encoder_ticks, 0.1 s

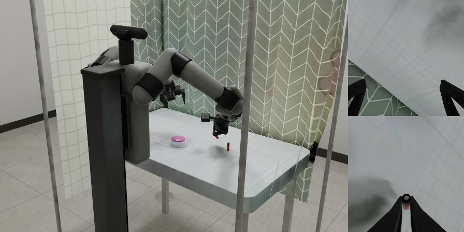R joints -37 52 -54 -93 -18 -18 -43, 460 -118 67, 16 54 -83, 77 46 45, 10. L joints -22 59 -27 -130 -39 -8 -77, 455 136 169, 28 -16 -95, -59 75 -30, 89. Camera -1063 -1126 824, 72 60 -34, 64 -77 0
1621,2640,1431,989,1844,1844,1562,10,1793,2721,1746,571,1609,1952,1177,89

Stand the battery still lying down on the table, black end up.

1641,2682,1430,961,1947,1874,1576,5,1793,2721,1745,571,1609,1952,1177,89
